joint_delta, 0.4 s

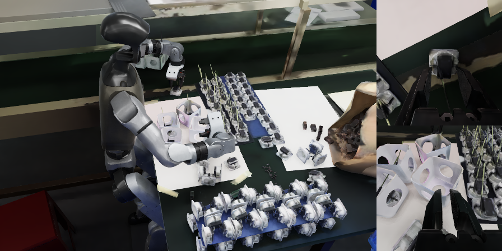R joints -46 -43 35 27 29 -3 76, 282 -58 83, -8 88 -47, 100 8 -1, 11. L joints -38 74 -35 38 8 -45 -77, 224 306 32, -6 -17 -98, -91 42 -1, 36. Camera 21 -893 933, 16 71 -69, 98 -21 1

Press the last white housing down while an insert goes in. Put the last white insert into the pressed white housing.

R496515506530491478504499 L477512433493486510531501
